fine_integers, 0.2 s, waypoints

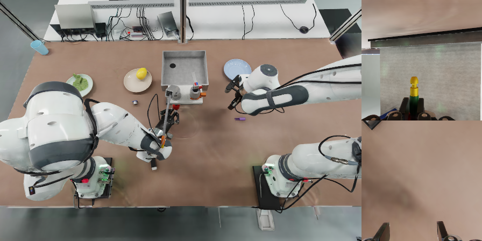R 367 -297 88, 5 10 -99, 75 -66 -3, 58. L 338 57 107, 87 -48 -11, 49 87 0, 10. Camera -54 20 937, 35 1 -94, -1 -100 -1
36735,-29745,8759,-27988,-12664,-1306,5777,33765,5697,10653,4293,16394,-3808,1022

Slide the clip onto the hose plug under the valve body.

35098,-31587,7533,-25288,-14905,-2062,5768,33789,5712,10655,4300,16408,-3823,0
